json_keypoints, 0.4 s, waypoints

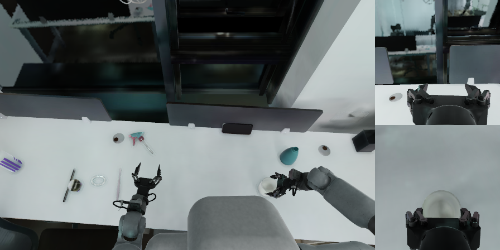R 345 -358 68, 14 44 -89, 95 -31 -1, 78. L 419 216 218, 96 -12 -25, -12 -99 0, 89. Camera 22 33 1301, 49 0 -87, -2 -100 -1
{"right": {"points": [329.0, -411.0, 174.6, 298.8, -342.5, 68.8, 391.7, -373.0, 67.7]}, "left": {"points": [303.5, 230.4, 248.2, 411.8, 161.8, 217.5, 425.4, 270.3, 217.9]}}

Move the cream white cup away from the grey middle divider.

{"right": {"points": [340.0, -521.5, 174.9, 320.9, -454.4, 69.0, 397.9, -482.4, 69.1]}}
